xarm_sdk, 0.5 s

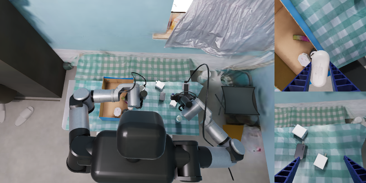R 391 -297 183, 61 5 -79, 3 -100 -4, 94. L 310 19 181, 11 -1 -99, -54 -84 -5, 39. Camera 27 -12 1341, 30 1 -95, 3 -100 0
right.set_servo_cartesian([390.8, -297.5, 183.3, -176.9, -37.4, -0.4])
right.set_gripper_position(776)
left.set_servo_cartesian([309.6, 19.0, 181.3, -177.1, -5.5, -32.8])
left.set_gripper_position(321)

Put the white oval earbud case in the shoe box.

right.set_servo_cartesian([386.0, -293.7, 161.4, -176.1, -34.0, -4.6])
right.set_gripper_position(712)
left.set_servo_cartesian([308.1, 65.6, 187.2, -175.0, -4.1, -19.9])
left.set_gripper_position(0)
